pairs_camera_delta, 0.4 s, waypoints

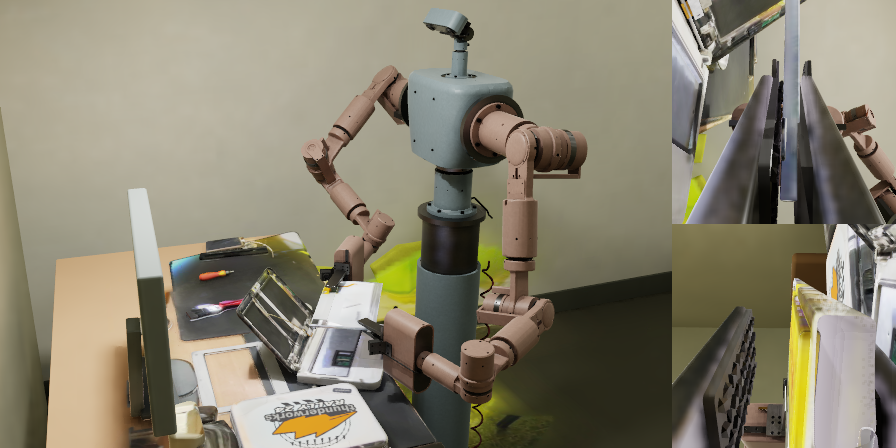R -10 159 1745, -31 32 -90, -1 94 33, 24. L 64 219 1599, -60 -28 75, 0 -94 -35, 3. Camera 873, 0 -94 -34

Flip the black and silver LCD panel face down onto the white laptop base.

R: position x=+14 y=-13 z=+40 rotation rx=+0.4 ry=+0.1 rz=-0.2 grip=+1 | L: position x=-5 y=+12 z=-32 rotation rx=-0.3 ry=+0.3 rz=+0.4 grip=-3
